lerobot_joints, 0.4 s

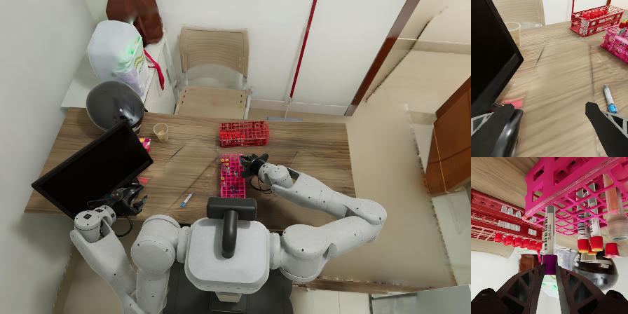R joints -35 -31 4 -117 -113 -17 17, 454 -20 137, 62 60 -51, -71 70 -4, 14. L joints 124 -81 -152 -121 1 28 -82, 254 400 147, 75 -32 -58, -38 -92 0, 82. Camera -170 -21 1263, 49 2 -87, 7 -100 1
{"right_j1.pos": -34.6, "right_j2.pos": -31.5, "right_j3.pos": 4.4, "right_j4.pos": -117.2, "right_j5.pos": -113.2, "right_j6.pos": -17.1, "right_j7.pos": 16.7, "right_grip.pos": 17, "left_j1.pos": 124.0, "left_j2.pos": -80.7, "left_j3.pos": -152.4, "left_j4.pos": -121.0, "left_j5.pos": 0.7, "left_j6.pos": 28.1, "left_j7.pos": -81.8, "left_grip.pos": 100}

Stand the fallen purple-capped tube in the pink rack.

{"right_j1.pos": -37.5, "right_j2.pos": -33.7, "right_j3.pos": 2.0, "right_j4.pos": -112.1, "right_j5.pos": -116.7, "right_j6.pos": -12.6, "right_j7.pos": 15.5, "right_grip.pos": 0, "left_j1.pos": 124.0, "left_j2.pos": -80.7, "left_j3.pos": -152.4, "left_j4.pos": -121.0, "left_j5.pos": 0.7, "left_j6.pos": 28.1, "left_j7.pos": -81.8, "left_grip.pos": 100}
